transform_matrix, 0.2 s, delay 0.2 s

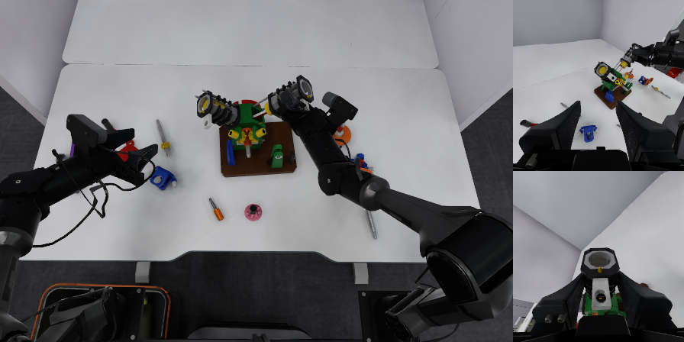R 433 -88 221, 92 32 -24, 6 -71 -70, 54. L 309 228 249, 68 -56 -46, -58 -80 11, 59. Camera -1 3 849, 39 -1 -92, 1 -100 2
right matrix: 0.394 0.058 0.917 0.433 -0.632 -0.707 0.317 -0.088 0.667 -0.705 -0.242 0.221; gripper: 0.054
left matrix: 0.438 -0.583 0.684 0.309 -0.192 -0.804 -0.563 0.228 0.878 0.115 -0.464 0.249; gripper: 0.059

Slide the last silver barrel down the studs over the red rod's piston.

right matrix: 0.394 0.058 0.917 0.433 -0.632 -0.708 0.316 -0.088 0.667 -0.704 -0.242 0.221; gripper: 0.013
left matrix: 0.370 -0.661 0.653 0.291 -0.308 -0.750 -0.585 0.226 0.877 0.016 -0.481 0.238; gripper: 0.060
